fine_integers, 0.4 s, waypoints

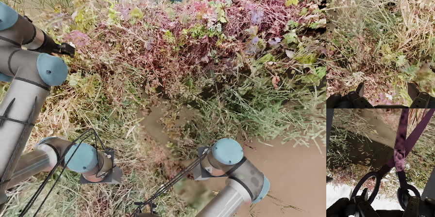R -180 68 496, 98 -9 17, 13 95 -27, 71. L 378 378 1091, 47 2 -88, -2 100 2, 88. Camera -190 -21 1624, 49 -3 -87, -5 -100 1
-17962,6754,49586,-1336,14011,-3058,7106,37768,37814,109133,-187,26574,279,8752

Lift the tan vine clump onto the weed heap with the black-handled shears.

-18053,6817,49963,-1310,14010,-3046,3101,37769,37814,109133,-188,26574,280,8759
